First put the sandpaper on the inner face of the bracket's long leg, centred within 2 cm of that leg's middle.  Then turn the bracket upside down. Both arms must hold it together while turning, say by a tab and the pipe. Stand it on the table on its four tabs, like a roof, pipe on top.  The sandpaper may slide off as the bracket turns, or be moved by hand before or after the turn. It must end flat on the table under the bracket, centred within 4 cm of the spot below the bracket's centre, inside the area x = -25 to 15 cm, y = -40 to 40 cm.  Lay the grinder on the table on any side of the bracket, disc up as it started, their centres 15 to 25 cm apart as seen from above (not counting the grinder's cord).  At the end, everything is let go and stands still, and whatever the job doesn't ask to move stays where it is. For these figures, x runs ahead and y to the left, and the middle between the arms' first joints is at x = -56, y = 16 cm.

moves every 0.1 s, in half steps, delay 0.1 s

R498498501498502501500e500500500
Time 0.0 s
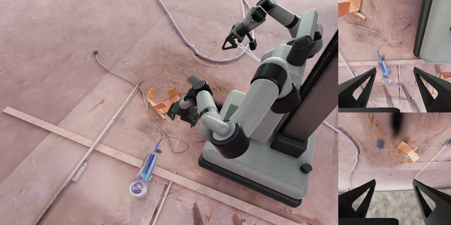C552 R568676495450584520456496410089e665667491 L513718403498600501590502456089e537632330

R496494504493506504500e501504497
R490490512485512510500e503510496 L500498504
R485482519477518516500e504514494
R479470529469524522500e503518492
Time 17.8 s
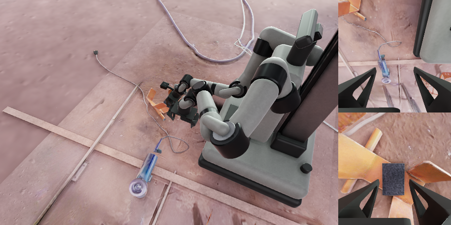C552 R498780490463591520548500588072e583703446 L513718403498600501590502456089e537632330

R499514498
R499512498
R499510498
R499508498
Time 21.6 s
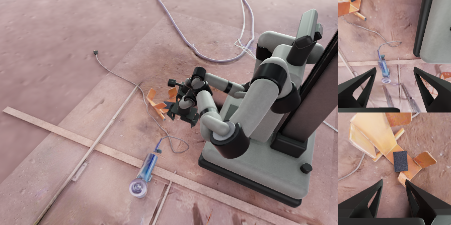C552 R508757477459590512527500596053e603712449 L513718403498600501590502456089e537632330

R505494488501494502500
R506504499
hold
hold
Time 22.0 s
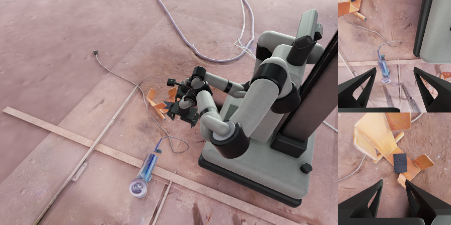C552 R508757476458590511524499597053e602712449 L513718403498600501590502456089e537632330

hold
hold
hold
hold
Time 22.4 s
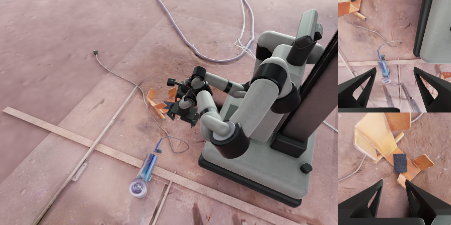C552 R508757476458590511524499597053e602712449 L513718403498600501590502456089e537632330

hold
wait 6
R485518514499498498522
R469538527498496496522
R460552536497494495512
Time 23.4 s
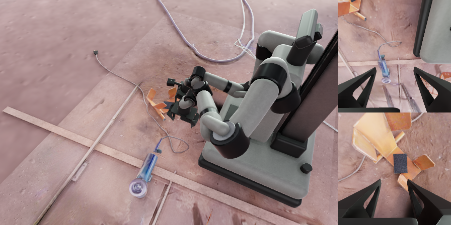C552 R507760478459591510523500597074e600711451 L513718403498600501590502456089e537632330

R459548530497494495500
R462536523498494496500
R468530516
R473528513499496498500
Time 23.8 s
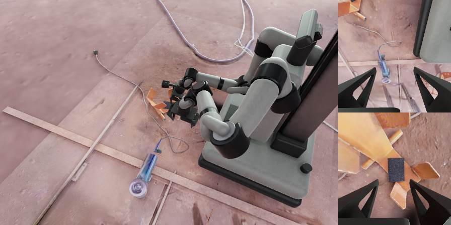C552 R500769484461592508520500598074e593707456 L513718403498600501590502456089e537632330

R480528510
R482522509499498498500
R487512504
R493512499
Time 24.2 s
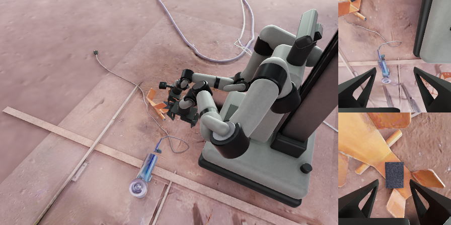C552 R498773486463593506518501598074e589705458 L513718403498600501590502456089e537632330

R495514498
R499518498
R498516501
R496514500
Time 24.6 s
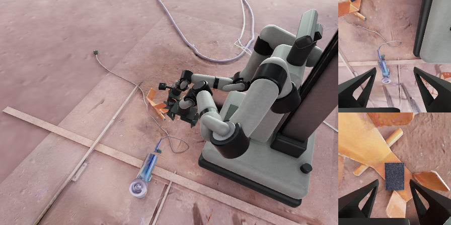C552 R497775486462593506518501598074e588704458 L513718403498600501590502456089e537632330

R497514499
R497514499
R498510501
R498506501
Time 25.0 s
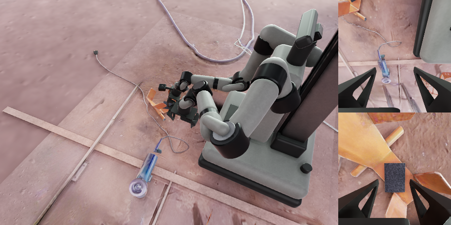C552 R497777486462592505518502598074e588704457 L513718403498600501590502456089e537632330

hold
hold
R499504498
R499504498
